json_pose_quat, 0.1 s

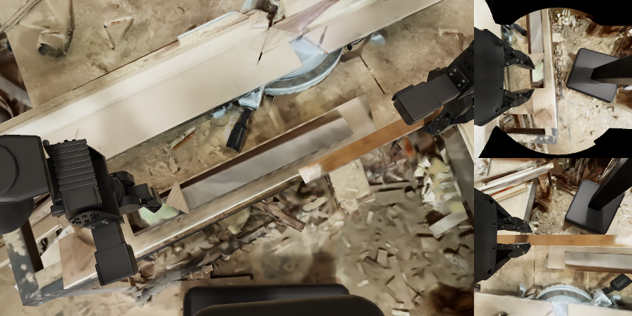R 441 -285 148, 0 0 -100, 89 45 0, 28. L 267 239 143, 0 1 -100, -34 94 0, 57. Camera 157 14 846, 28 6 -96, 1 -100 -6
{"right": {"position": [0.441, -0.285, 0.148], "rotation": [0.001, -0.526, -0.851, -0.001], "gripper": 0.028}, "left": {"position": [0.267, 0.239, 0.143], "rotation": [0.001, -0.173, 0.985, 0.003], "gripper": 0.057}}

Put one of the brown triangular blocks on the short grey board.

{"right": {"position": [0.445, -0.306, 0.147], "rotation": [0.002, -0.528, -0.849, 0.001], "gripper": 0.009}, "left": {"position": [0.251, 0.271, 0.140], "rotation": [0.001, -0.165, 0.986, 0.003], "gripper": 0.062}}
